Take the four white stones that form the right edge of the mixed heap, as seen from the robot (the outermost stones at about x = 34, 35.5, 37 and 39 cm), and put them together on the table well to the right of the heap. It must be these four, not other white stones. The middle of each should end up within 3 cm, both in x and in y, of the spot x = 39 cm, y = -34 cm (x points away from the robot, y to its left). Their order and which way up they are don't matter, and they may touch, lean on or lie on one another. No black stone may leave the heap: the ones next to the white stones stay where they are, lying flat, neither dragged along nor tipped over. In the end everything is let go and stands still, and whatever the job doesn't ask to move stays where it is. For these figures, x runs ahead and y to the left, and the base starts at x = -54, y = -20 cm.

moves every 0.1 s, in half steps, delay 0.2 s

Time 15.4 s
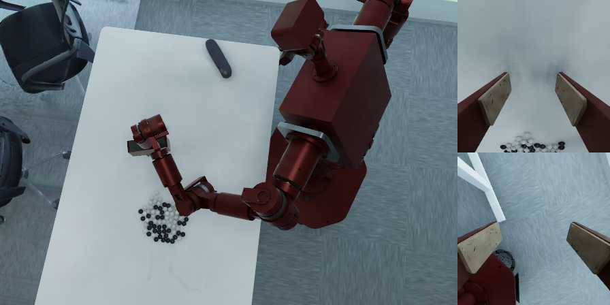C578 R573912466471595513550503586074e656819427 L431836321500600501598500521049e470791268 E500548

L469506398498452501500e514514447
L468508394498462501500e513510445
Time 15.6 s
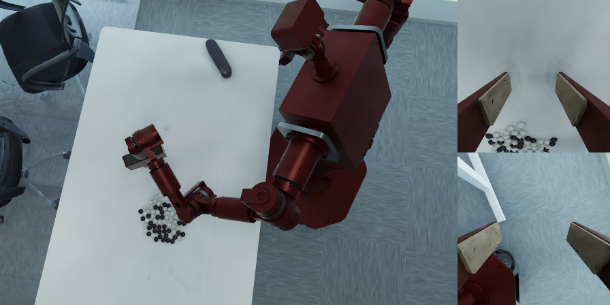C578 R573912466471595513550503586074e656819427 L426836309500600501588500547049e471792261 E500548

L492516411500476500500
L513520429500488500500
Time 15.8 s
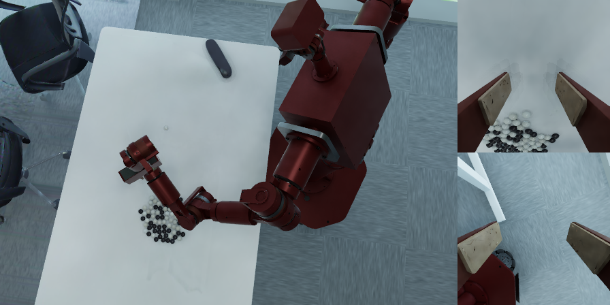C578 R573912466471595514550503586074e656819427 L423837298499600500581500559049e472794254 E500548

L520518454
L518514471
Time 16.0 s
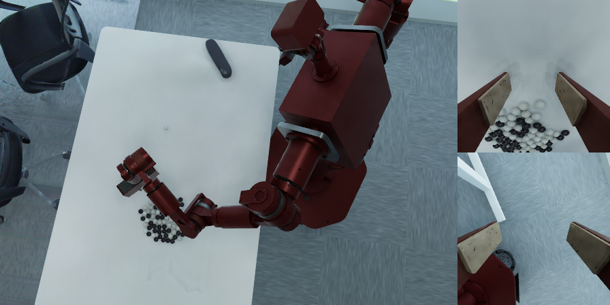C578 R573912466471595513550503587074e656819427 L423838291499600500578501563049e474795250 E500548

L511508487
L503504496
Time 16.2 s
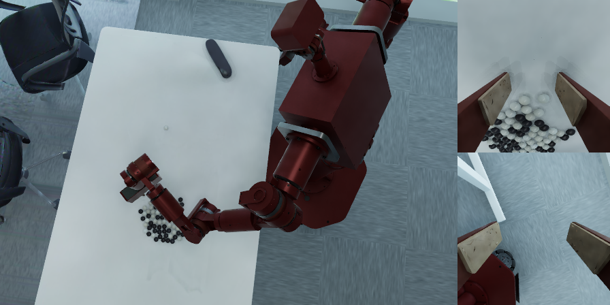C578 R573912466471595513550503587074e655819427 L425840287499600500577501564049e477796246 E500548

hold
hold
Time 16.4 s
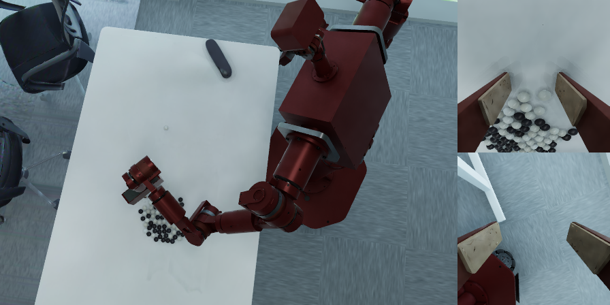C578 R573912466471595513550503587074e655819427 L426841286499600500577501564049e478797245 E500548

L508502493500504500500
L516506487500508500500
L515508485
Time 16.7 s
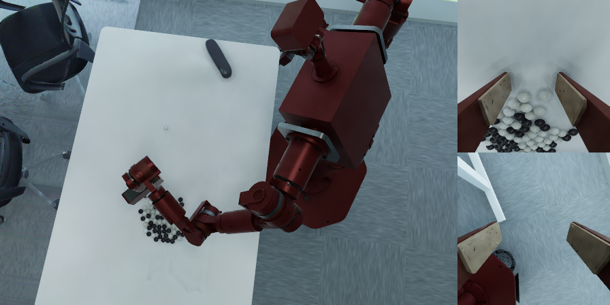C578 R573912466471595513550503587074e655819427 L427841285499600500577501563049e478797244 E500548

L512506484
L508504489
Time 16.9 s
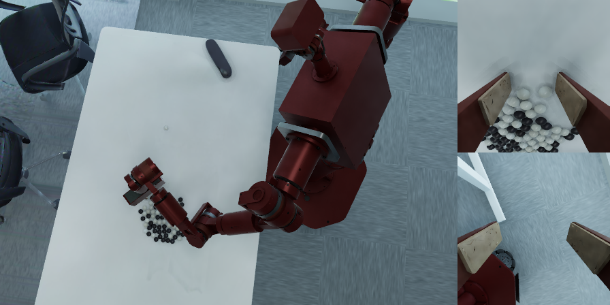C578 R573912466471595513550503587074e655819427 L428842284499600500579501562049e479798242 E500548

L504504495
L502502499500500500476
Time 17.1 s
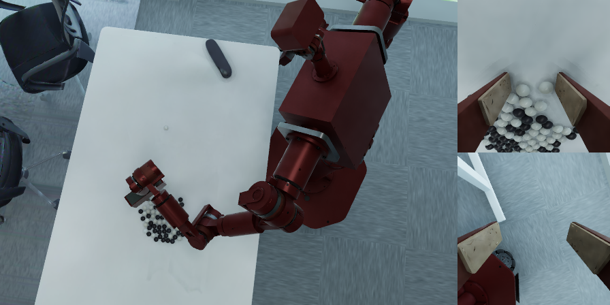C578 R573912466471595513550503587074e655819427 L429842283499600500579501562049e480798241 E500548

L502500499500500500476
L500500500500500500491
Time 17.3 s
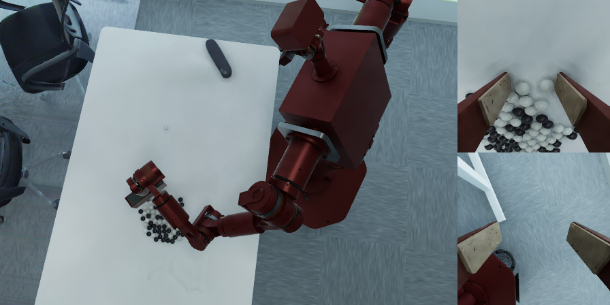C578 R573912466471595513550503587074e655819427 L430842283499600500579500561034e480798241 E500548

hold
hold
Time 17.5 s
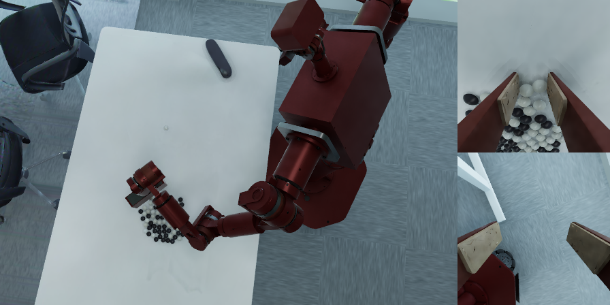C578 R573912466471595513550503587074e655819427 L430842283499600500579500561030e480798241 E500548

hold
L498492501500500500506
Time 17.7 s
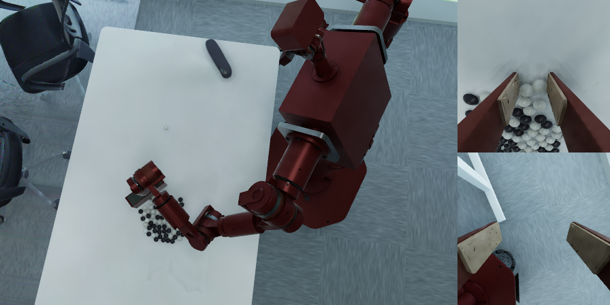C578 R573912466471595513550503587074e655819427 L430842283499600500579500561030e480798241 E500548

L497484504
L491474512
L485470518
